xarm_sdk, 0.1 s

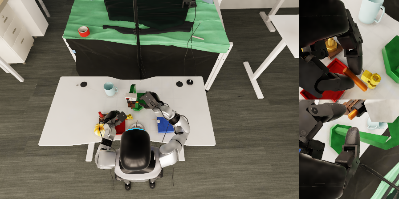R 334 -18 290, 12 86 -50, 99 -14 0, 25, tips 3 66 130, 2 99 126, -44 44 62. L 310 117 98, 6 -53 -85, -98 -17 4, 9, tips 18 -74 126, 17 -86 129, -33 -36 59. Camera -162 -46 1157, 50 -2 -86, -5 -100 0
right.set_servo_cartesian([334.1, -18.2, 289.7, 179.5, -59.7, 82.6])
right.set_gripper_position(216)
right.move_thumb(3.1, 66.4, 130.4)
right.move_index(1.5, 99.4, 125.7)
right.move_middle(-43.5, 44.3, 62.0)
left.set_servo_cartesian([309.5, 117.0, 97.7, 177.6, -31.9, -78.9])
left.set_gripper_position(80)
left.move_thumb(18.1, -74.3, 126.3)
left.move_index(17.4, -86.3, 129.5)
left.move_middle(-32.8, -36.3, 59.0)

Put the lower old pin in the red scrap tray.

right.set_servo_cartesian([334.1, -18.5, 289.9, 179.7, -59.8, 82.3])
right.set_gripper_position(271)
right.move_thumb(3.2, 67.2, 130.2)
right.move_index(1.7, 98.8, 125.5)
left.set_servo_cartesian([322.8, 140.0, 79.9, 179.2, -24.2, -77.2])
left.set_gripper_position(0)
left.move_index(17.4, -86.4, 129.5)
